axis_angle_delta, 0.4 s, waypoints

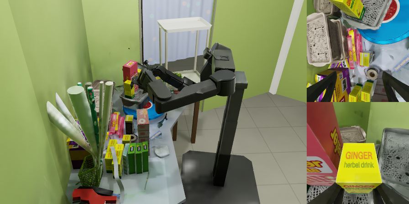R 554 -274 265, 85 -27 -45, -30 -95 0, 43. L 521 58 341, 40 -28 -87, -92 -8 -39, 77. Camera 197 1563 1295, 12 -82 -56, -99 -14 0

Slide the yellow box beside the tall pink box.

right position: -0.1 0.1 -1.3; rotation: 0.00 0.81 -0.59 0.6; gripper: 6.0
left position: 0.0 0.0 0.0; rotation: 0.53 0.32 0.78 0.1; gripper: 7.9
